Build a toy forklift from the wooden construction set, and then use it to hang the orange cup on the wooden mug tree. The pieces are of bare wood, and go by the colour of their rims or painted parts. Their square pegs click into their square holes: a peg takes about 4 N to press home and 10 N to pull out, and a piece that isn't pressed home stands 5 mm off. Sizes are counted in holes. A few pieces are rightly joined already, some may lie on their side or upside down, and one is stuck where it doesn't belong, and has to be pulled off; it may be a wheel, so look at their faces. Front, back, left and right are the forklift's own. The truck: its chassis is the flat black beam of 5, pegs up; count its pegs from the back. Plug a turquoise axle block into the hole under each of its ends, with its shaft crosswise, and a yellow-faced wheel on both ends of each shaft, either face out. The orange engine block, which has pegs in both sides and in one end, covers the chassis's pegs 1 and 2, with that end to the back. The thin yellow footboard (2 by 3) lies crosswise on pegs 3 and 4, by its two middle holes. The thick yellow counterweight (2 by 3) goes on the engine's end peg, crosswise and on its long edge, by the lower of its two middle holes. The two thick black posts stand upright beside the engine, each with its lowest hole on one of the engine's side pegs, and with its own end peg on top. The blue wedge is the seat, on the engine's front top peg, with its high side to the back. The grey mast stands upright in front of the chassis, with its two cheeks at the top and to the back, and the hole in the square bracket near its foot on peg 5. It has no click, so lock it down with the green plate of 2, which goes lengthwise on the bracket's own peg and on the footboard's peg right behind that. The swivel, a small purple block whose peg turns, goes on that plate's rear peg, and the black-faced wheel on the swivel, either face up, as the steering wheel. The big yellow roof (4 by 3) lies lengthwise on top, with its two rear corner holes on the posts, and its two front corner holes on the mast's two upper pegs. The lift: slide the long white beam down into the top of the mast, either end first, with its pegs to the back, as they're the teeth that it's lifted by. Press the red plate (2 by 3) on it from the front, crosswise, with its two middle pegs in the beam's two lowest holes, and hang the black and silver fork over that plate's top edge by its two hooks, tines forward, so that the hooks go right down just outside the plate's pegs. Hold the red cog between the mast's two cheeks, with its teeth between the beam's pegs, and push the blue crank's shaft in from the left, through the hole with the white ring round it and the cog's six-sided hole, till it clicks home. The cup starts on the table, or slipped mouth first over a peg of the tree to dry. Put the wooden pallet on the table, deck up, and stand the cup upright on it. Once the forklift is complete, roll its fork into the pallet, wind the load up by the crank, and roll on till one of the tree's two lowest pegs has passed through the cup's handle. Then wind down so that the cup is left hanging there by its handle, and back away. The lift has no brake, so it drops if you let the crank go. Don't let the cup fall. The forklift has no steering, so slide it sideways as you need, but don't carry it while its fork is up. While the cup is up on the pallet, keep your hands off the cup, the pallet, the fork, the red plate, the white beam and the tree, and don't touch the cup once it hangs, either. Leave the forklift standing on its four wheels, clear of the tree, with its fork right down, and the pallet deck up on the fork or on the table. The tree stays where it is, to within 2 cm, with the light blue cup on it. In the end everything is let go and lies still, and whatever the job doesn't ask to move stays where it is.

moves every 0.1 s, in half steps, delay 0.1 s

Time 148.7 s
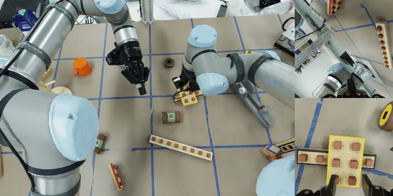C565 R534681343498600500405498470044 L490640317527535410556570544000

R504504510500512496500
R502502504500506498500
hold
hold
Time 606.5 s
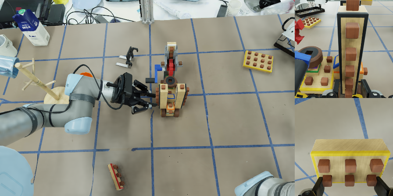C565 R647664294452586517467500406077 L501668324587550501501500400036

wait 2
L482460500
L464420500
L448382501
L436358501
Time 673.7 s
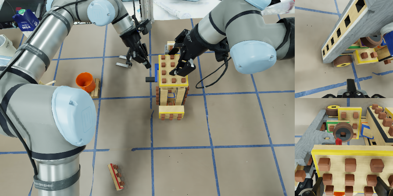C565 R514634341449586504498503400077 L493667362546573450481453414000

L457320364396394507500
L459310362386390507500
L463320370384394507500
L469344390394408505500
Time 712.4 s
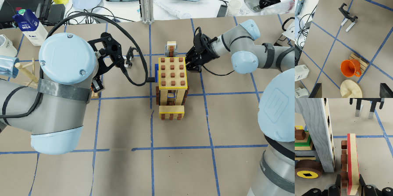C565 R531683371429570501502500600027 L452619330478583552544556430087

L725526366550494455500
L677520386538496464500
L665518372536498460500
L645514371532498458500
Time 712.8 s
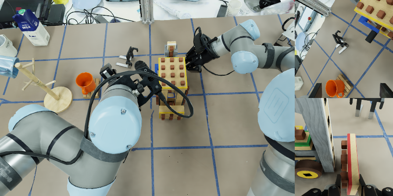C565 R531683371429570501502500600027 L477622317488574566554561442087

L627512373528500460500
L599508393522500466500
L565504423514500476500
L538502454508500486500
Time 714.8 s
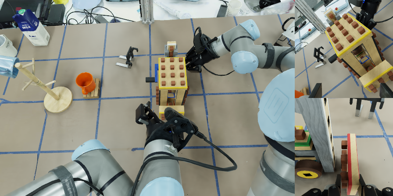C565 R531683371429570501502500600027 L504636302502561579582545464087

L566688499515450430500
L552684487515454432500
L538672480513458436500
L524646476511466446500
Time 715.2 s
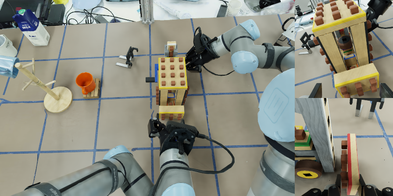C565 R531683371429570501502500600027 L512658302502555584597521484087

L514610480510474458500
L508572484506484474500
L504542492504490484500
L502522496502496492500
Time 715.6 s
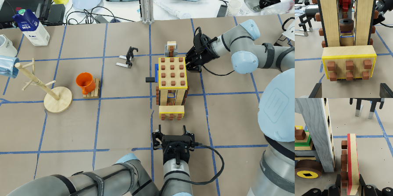C565 R531683371429570501502500600027 L514672300502551586600502497087

L502512498
L502506500
hold
hold
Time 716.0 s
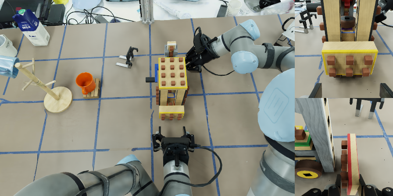C565 R531683371429570501502500600027 L515674299502550586600500498087

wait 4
L500502508
L500504514
L500508522
L498510526
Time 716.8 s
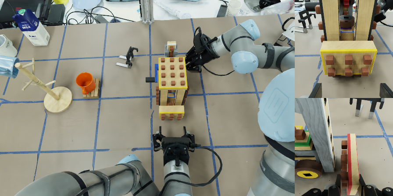C565 R531683371429570501502500600027 L515675300502551586600500498087

L498510528502498500500
L498510526
L498508522
L498508520
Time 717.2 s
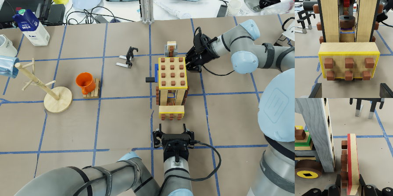C565 R531683371429570501502500600027 L515676303502550586600500498087

L498508518
L498508518
L498508516
L498508516
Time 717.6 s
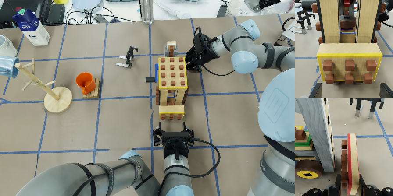C565 R531683371429570501502500600027 L515677305502550587600500498087

L498508514
L498506512
L498506512
L498506510
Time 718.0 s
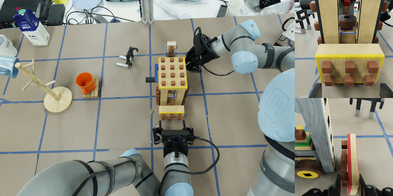C565 R531683371429570501502500600027 L515678307502550587600500498087

L498506510
L498504510
L498504510
L498504510
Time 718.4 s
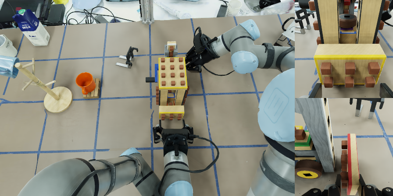C565 R531683371429570501502500600027 L515678308502550587600500498087

L498504508
L498504508
L498504508
L498504508
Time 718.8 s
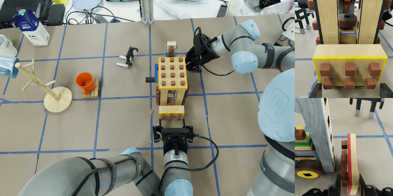C565 R531683371429570501502500600027 L515679309502550587600500498087

L498504510
L498504508
L498504506
L498502504
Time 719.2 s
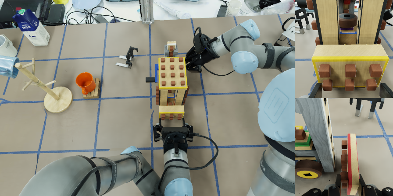C565 R531683371429570501502500600027 L515679309502550587600500498087

L496502504
L496500502
hold
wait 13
L502500502500500500460
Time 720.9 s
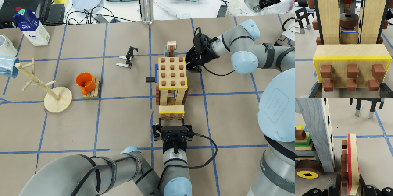C565 R531683371429570501502500600027 L515680310501550587600500498087

L500500502500500500460
L500500502500500500460
hold
L500500500500500500460
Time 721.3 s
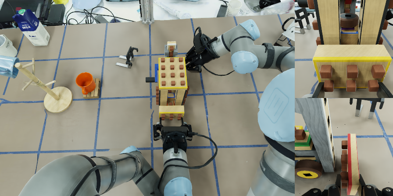C565 R531683371429570501502500600027 L515680310501550587600500498079

L500500500500500500460
L500500500500500500460
L500500500500500500460
hold
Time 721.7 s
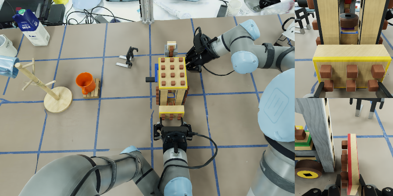C565 R530683371429570502502500600027 L515680310501550587600500498078

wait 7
R494500500
R490500500
R488502500
R486502498
R486502498
R486504498498498500490
R486504496
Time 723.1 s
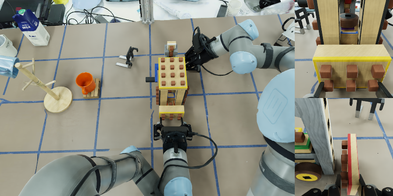C565 R529683371429570502502499600027 L515680310501550587600500498078

R488504496
R490502498
R490502498
R490502498
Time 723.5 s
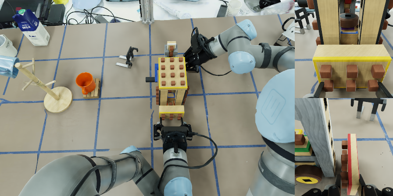C565 R528683371429570501501500600027 L515680310501550587600500498078

R490504498
R490504498500498502490
R492504498
R492502498
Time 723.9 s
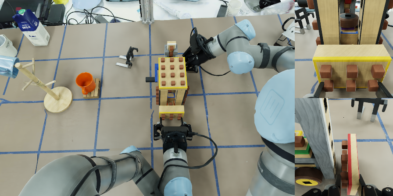C565 R527683371429570500501500600027 L515680310501550587600500498078

R492502498
R490502498
R492502500
R492502500
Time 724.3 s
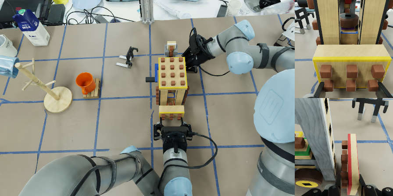C565 R526683371428569500500500600027 L515680310501550587600500498078

R496502500
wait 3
R498502494
R498502490
R498502486500498498490
R498500484
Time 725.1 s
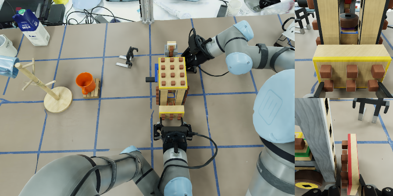C565 R525684370428569500500500600027 L515680310501550587600500498078

R500498486
R500496486
R500496488
R500496488
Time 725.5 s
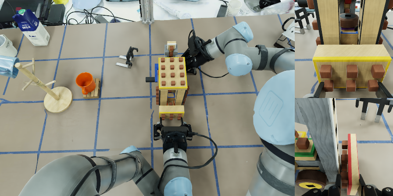C565 R525684369428570499500501600027 L515680310501550587600500498078

R500496490
R502496490
R502496490
R502498488
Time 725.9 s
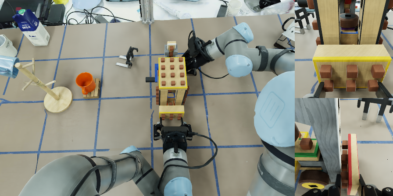C565 R525684368429570500499500600027 L515680310501550587600500498078

R500498490
R500498490
R500500488
R500500488
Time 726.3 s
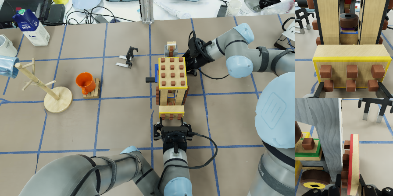C565 R525683367429570500500500600027 L515680310501550587600500498078

R500500488
R500500500
R500500500
hold
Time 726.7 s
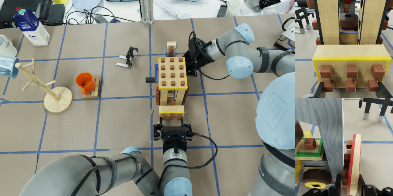C565 R525683366429570500500500600027 L515680310502550587600500498078

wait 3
R500500498
R500500496
R500500494
R500500494
R500500492
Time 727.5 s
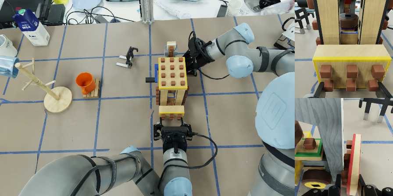C565 R525683367429570499499500600027 L515680310501550587600500498078

R500500492502502500490
R500500490502508500490
R500500500500500500490
hold
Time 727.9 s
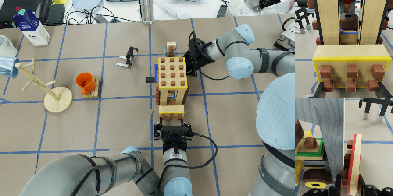C565 R525683366429570501500499600027 L515680310501550587600500498078

hold
hold
hold
hold
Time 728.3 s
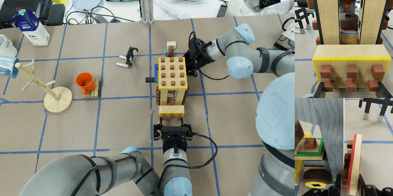C565 R525683366429570500500499600027 L515680310501550587600500498078

hold
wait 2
R500500500502492502490
R500502504502482504490
R500502506502474506490
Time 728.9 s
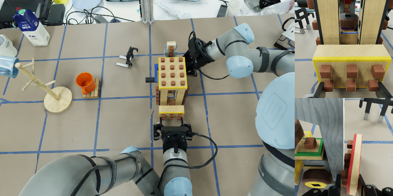C565 R525683367429570499498499600027 L515680310501550587600500498078

R500502506502468508490
R502502502500474506490
R502502498500482504490
R502500494500492502490
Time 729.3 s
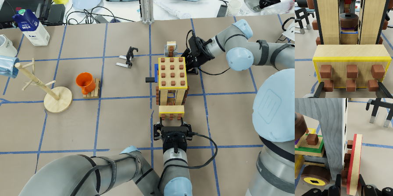C565 R525684367427568492487498599027 L515680310501550587600500498078

R502502492500502500490
R500502490500510500490
R500502490500516504490
R500500490500518508490
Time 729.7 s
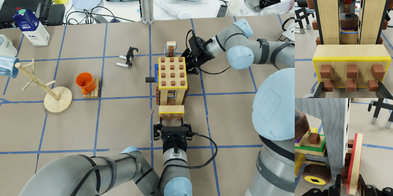C565 R525683367427568492486497599027 L515680310501550587600500498078

R500498490498520510490
R500496490498520508490
R500494492500518504490
R500494492506516500490
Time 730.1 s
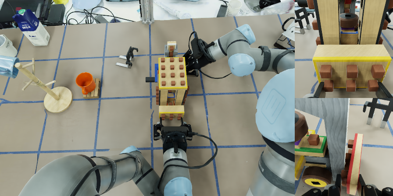C565 R525684366424565498494497600027 L515680310501550587600500498078

R500494492512514496490
R502496492516512492490
R502496492518514490490
R502498492514514488490
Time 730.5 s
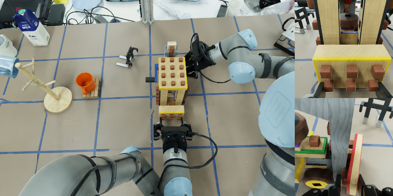C565 R525683366425566505500493600027 L515680310501550587600500498078

R502498494508516490490
R502498494504516492490
R500498492500514498490
R500498492498512502490
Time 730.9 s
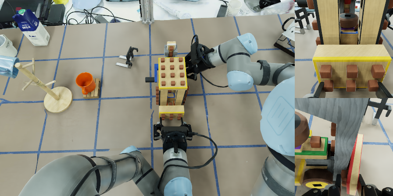C565 R525683365429569512506488599027 L515680310501550587600500498078

R500498494498508504490
R500498494
R500498496
hold
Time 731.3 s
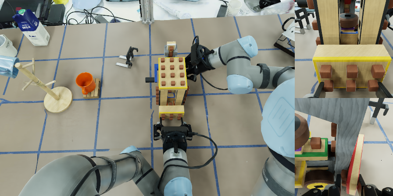C565 R525683365429568515510489599027 L515680310501550587600500498078

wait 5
R500498496
R500498494
R500498492
R500498492
R500498490
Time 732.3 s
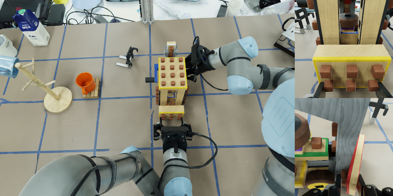C565 R526683364428568515510489599027 L515680310501550587600500498078

R498498492
R498498492
R498498494
R498498494
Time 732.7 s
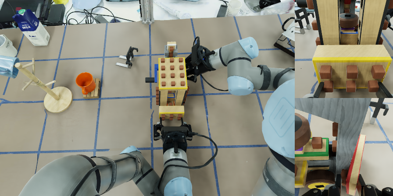C565 R526683364428568515510489599027 L515680310501550587600500498078

R498498496
R498498496
R498498496
R498498496
R498498498
R500498502
R500498502500500500514
R500498502500500500507
R500498502500500500507
R500498502500500500507
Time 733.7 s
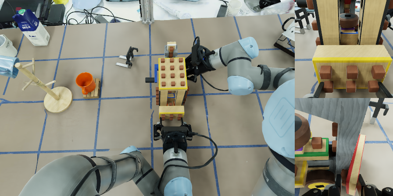C565 R526683364428568515510489599027 L515680310501550587600500498078

R500498502500500500507
hold
hold
hold
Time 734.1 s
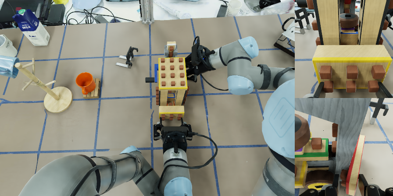C565 R526683364428568515510489599034 L515680310501550587600500498078

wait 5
R514476498506516500500
R530450496512530498500
R544426492516546498500
R554408491520554498500
R544424492516544498500
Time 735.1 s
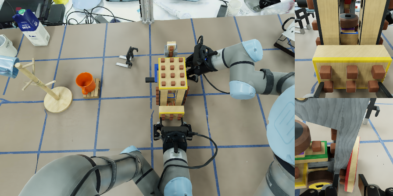C565 R528678364431568524520486597034 L515680310501550587600500498078

R532444494512532500500
R518466496508518500500
R510482498504510500500
R506490500
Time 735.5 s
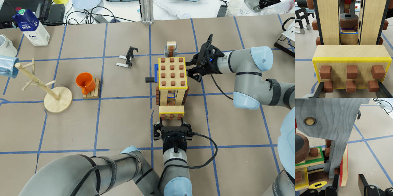C565 R533671363436566538534480592034 L515680310501550587600500498078

R504494500
hold
hold
hold
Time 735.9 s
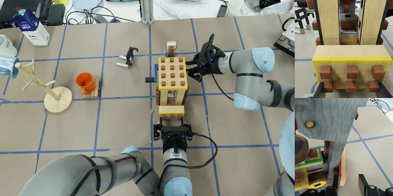C565 R533670363437566540536480591034 L515680310501550587600500498078

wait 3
R498504500
R496506500
R496506500498498500500
R496508500
R494510500
R494510500496500502500
R494510500
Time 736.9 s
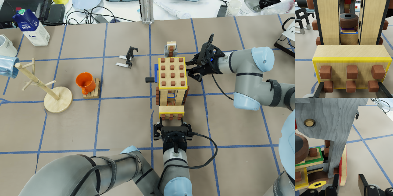C565 R533671363436567539535480591034 L515680310501550587600500498078

R494510500
R494510500
R494510500496500502500
R494508500
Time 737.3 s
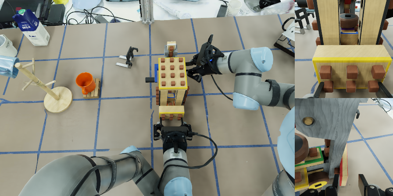C565 R533672363436567538536481592034 L515680310501550587600500498078

R494508500
R496508498
R496510498496498500500
R496510498
